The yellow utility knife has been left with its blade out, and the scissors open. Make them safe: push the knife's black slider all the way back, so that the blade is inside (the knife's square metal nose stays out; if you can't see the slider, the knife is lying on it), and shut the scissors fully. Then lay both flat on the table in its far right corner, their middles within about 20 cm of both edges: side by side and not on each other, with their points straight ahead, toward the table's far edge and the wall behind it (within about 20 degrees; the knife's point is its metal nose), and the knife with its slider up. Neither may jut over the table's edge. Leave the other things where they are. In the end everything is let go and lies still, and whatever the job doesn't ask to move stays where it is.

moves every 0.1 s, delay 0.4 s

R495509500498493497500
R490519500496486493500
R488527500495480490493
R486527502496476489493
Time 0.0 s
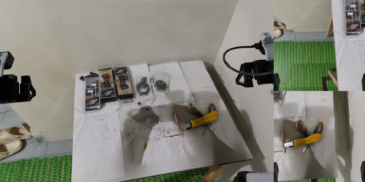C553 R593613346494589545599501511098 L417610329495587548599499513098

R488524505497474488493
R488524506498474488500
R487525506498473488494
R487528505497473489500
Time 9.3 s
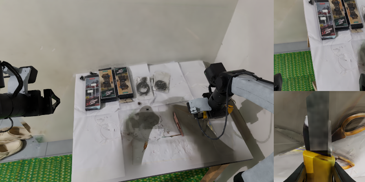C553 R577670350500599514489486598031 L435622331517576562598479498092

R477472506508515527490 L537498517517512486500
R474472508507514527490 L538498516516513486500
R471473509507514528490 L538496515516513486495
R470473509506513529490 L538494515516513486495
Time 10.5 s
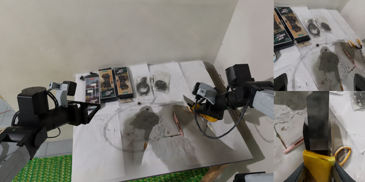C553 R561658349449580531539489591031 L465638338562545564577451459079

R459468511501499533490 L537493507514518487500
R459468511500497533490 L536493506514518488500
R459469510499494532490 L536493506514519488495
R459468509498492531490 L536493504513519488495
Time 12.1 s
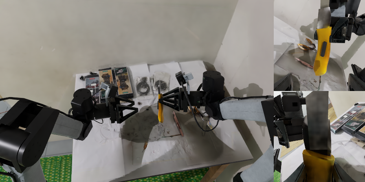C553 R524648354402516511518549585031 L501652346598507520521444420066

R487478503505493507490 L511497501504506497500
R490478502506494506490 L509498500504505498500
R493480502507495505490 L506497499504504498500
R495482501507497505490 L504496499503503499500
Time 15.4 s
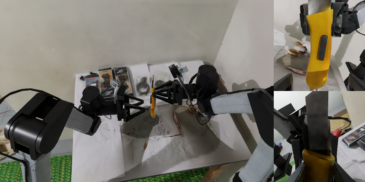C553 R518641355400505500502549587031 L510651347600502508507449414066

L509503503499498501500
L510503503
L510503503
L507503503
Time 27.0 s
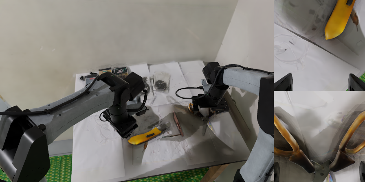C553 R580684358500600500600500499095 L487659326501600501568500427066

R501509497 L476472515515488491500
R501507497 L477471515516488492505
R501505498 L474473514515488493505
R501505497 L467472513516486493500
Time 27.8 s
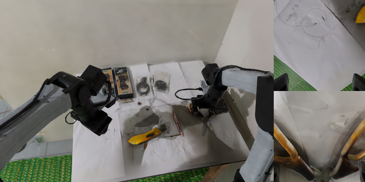C553 R580686358500600499600500499095 L466650326506599512585501447076

R501503497 L473473512515490496500
R501501498 L473473511515492497506
L470474511515492498506
L463471510516489498500
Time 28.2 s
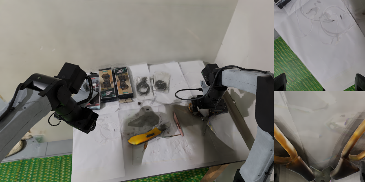C553 R580687358500600499600500499095 L453645327506598520593502463082

L471474510516492499500
L472473509516493499506
L469473510516492500506
L463471510516490500500
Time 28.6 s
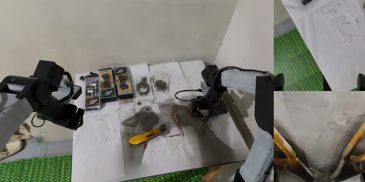C553 R580687358500600498600500499095 L442641327505596526597502476087

L470472511516493501500
L475471512516495502505
L479470513516496502505
L479468514517496503500
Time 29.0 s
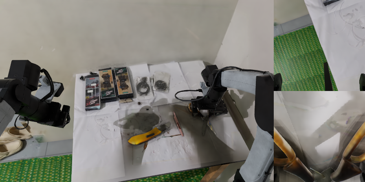C553 R580687358500600498600500498095 L434638327503595531599502486092

L480467514517496504500
L483468514517498504500
L485469514516498504500
L487470514516499504500
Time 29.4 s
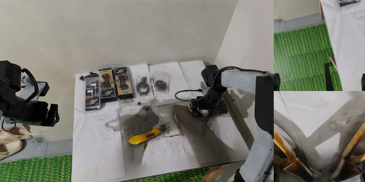C553 R580687358500600498600500498095 L425637326500594533600501496097

L488470515516499504500
L487470514516499505500
L487470514516499505500
L489470515516499505500
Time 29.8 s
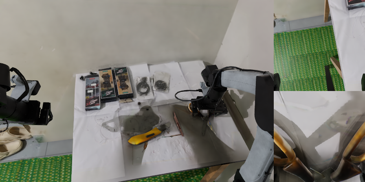C553 R580687358500600498600500498095 L421635326499594535600501501097

L492471515515500505500
L494471515515501505500
L494472515515501505500
L494473515515501505500
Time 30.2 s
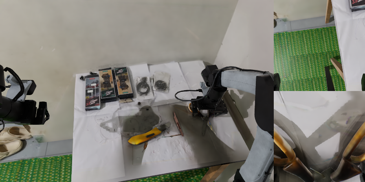C553 R580687358500600498600500498095 L419634325498593536600501503097

L494473514515501505500
L494476514513501505500
L495483512510500504500
L497492509506500502500
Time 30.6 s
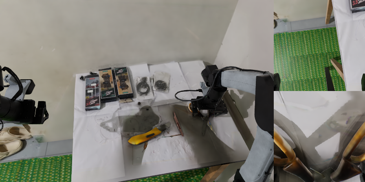C553 R580687358500600498600500498095 L418633326498593538600501503097

L498498505
L499500502
hold
L500502499
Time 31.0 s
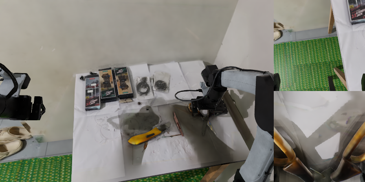C553 R580687358500600498600500498095 L417627329495588548600504503097

L500502499
L501502499
L501502499
L501502499
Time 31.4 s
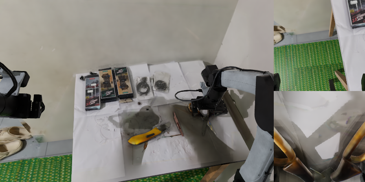C553 R580687358500600498600500498095 L417627329494587549600505503097

L501503499
L501502499
L501502499
L501502499
L500502499
L500502499
L500502499
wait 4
R500500500500501500460
R500500500500501500460
R500500500499501500460
R499500500499500500460
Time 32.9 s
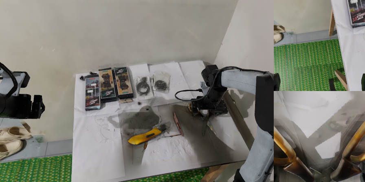C553 R580687358500600498600500498095 L417627329495587549600504503097

R499500501500500500460
R500500501500500500460
R500500501500500500460
hold
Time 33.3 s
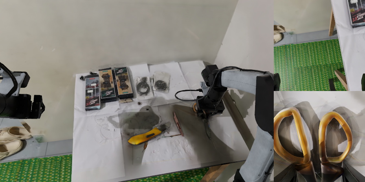C553 R580687358500600498600500498053 L417627329495587549600504503097

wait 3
R502490501500504500490
R504480502500509500490
R504480502500516500490
R503484502501521500490
R504490499501525500490
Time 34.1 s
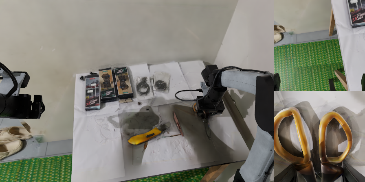C553 R580687358500600498600500498053 L417627329495587549600504503097

R504494499500526500490
R504494500501527500490
R504494501501528500490
R504494502502528500490
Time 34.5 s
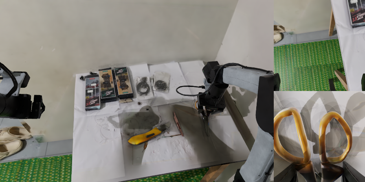C553 R580683358500600498598499481053 L417627329495587549600504503097

R504494503502529500490
R504494503502529500490
R504494503502529500490
R503494503502528500490
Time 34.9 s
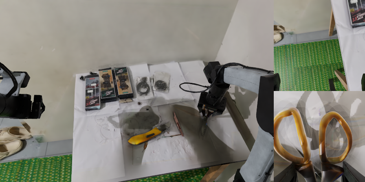C553 R581683358500600497592498460053 L417627329495587549600504503097

R503494503502528500490
R503494503502528500490
R504494503502529500490
R504494503502529500490
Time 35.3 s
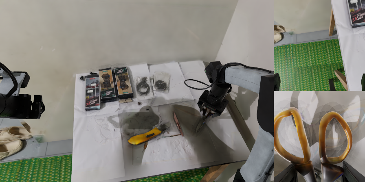C553 R582683357500600497577498437053 L417627329495587549600504503097

R504495503502529500490
R503495503502529500490
R503495503502528500490
R505498503502525500490
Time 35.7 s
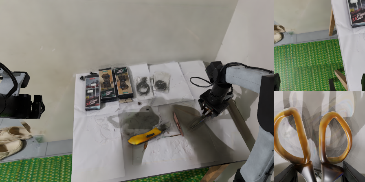C553 R583683358500600497558497418053 L417627329495587549600504503097

R507501503502521500490
R506501503502515500490
R504503503502509500490
R502506501501505500490
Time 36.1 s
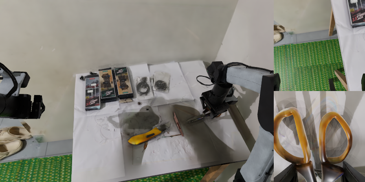C553 R583683358500600497534497406053 L417627329495587549600504503097

R502509500
R502512498
R502513497
R502512497
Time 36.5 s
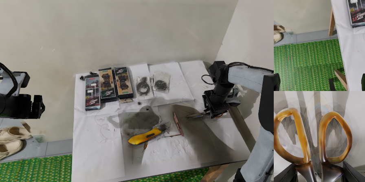C553 R584683359500600499520499402053 L417627329495587549600504503097

R502510497
R502509496
R502510495
R502509495
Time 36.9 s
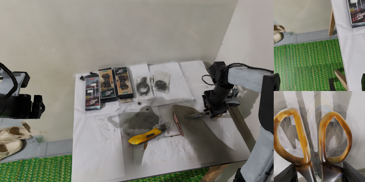C553 R584684360500600500519500402053 L417627329495587549600504503097

R502509495
R502508495
R501506497
R501503498
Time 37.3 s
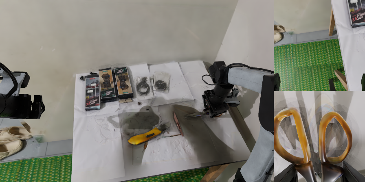C553 R585684360500600501519501402053 L417627329495587549600504503097

hold
hold
hold
hold
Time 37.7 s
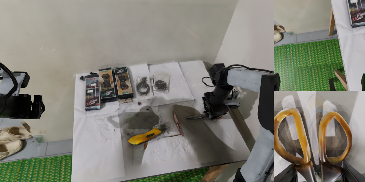C553 R585686358500600499519499402053 L417627329495587549600504503097

R500500500500499500520
R500500500500499500520
R500500500500499500518
hold
hold
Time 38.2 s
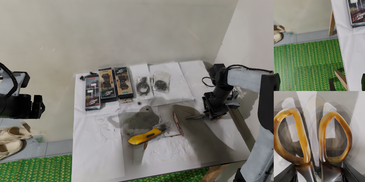C553 R585687359500600499518499402053 L417627329495587549600504503097

hold
R499479500500498500500
R499458500500496500500
R493448498501488500500
R487444497502481501500
R477456488501475500500
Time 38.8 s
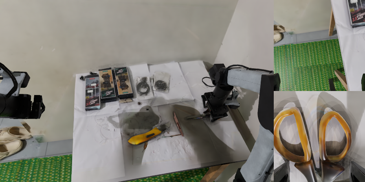C553 R585687358500600498519499402071 L417627329495587549600504503097

R468468483499472500500
R463479480499471500505
R463484482500472500505
R463486483502473501500
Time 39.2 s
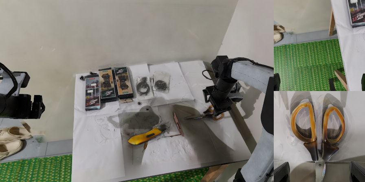C553 R584675359500600499528499404071 L417627329495587549600504503097

R463489482502473501500
R463491481501473501500
R463491483501473501500
R463492483502474501505
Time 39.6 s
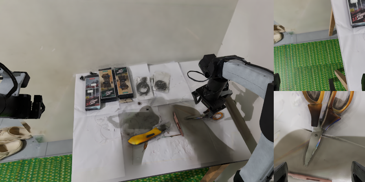C553 R571671354500600498557498418076 L417627329495587549600504503097

R463492483502474501505
R463491483502474501500
R463491484502473501500
R463491485502473501500
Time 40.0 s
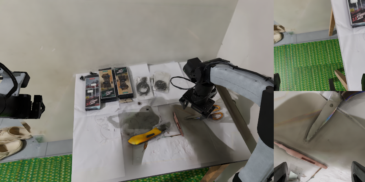C553 R560671349501600497576498435077 L417627329495587549600504503097

R462491487502473501500
R461491488502473502505
R461494488501474501505
R462496487500474500500
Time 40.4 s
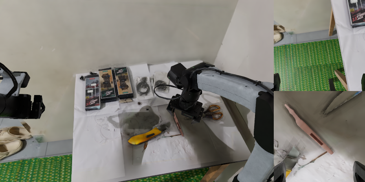C553 R548671343501600497591498458080 L417627329495587549600504503097

R461496487500473500500
R461496486500473501500
R462496486501473501500
R464499486500474501505
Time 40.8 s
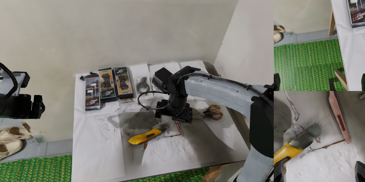C553 R536669339501600499599499484085 L417627329495587549600504503097

R468502488500476501505
R474503491500480500500
R481506494500485501500
R486507497501488501500
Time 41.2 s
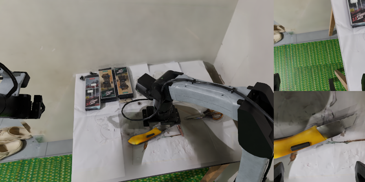C553 R524670334501600499599499511086 L417627329495587549600504503097

R489508499501491502500
R490509499501492502500
R492510498501493501500
R493511497500493501500
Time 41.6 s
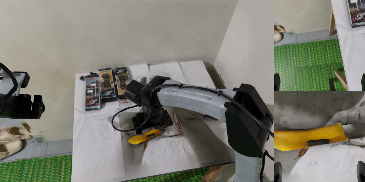C553 R518672331503600498595498530089 L417627329495587549600504503097

R492510497500493501500
R492510498500494501500
R493507498500495501500
R494505497500496501500
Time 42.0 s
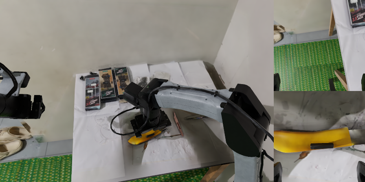C553 R517675331502600498593499536089 L417627329495587549600504503097

R495503497
R496502497
R496501497
R496501497
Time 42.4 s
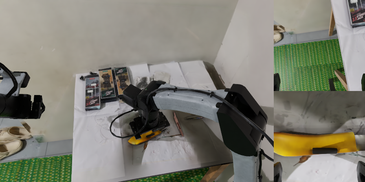C553 R516677331502600498592499540089 L417627329495587549600504503097

R496501498
R498501499
hold
hold
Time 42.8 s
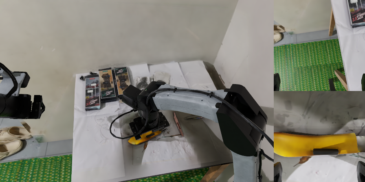C553 R515677331502600498591499541089 L417627329495587549600504503097

hold
R498507501
R496513501500499500500
R495516501500498500500
R496515501
R497511501
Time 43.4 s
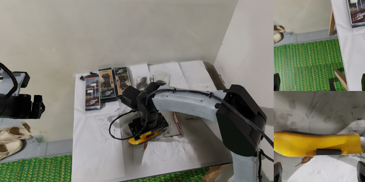C553 R515678331501600498591500542089 L417627329495587549600504503097

R498509501
R498508501
R499509501
R499511501
